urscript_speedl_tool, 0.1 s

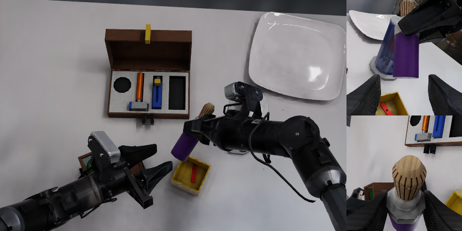R 46 786 300, -71 62 33, 68 72 11, 36. L -30 802 244, 84 26 48, 55 -39 -74, 50. Camera 985, 0 92 39, 100 0 0

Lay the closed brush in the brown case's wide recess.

speedl(in_tool([0.000, 0.000, 0.000, 0.00, 0.00, 0.00]), a=5) # right
rq_move(255) # right
speedl(in_tool([0.000, 0.005, 0.007, -0.01, 0.02, 0.03]), a=5) # left
rq_move(121) # left
